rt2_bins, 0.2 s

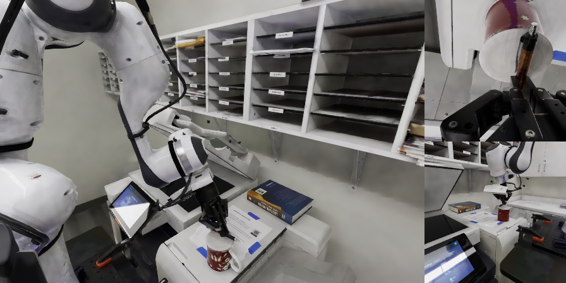R 422 -133 125, 4 -50 -87, 99 11 -2, 10. Camera 11 -460 616, 70 63 -34, 67 -74 -1

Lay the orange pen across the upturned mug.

0 128 128 124 128 128 128 254
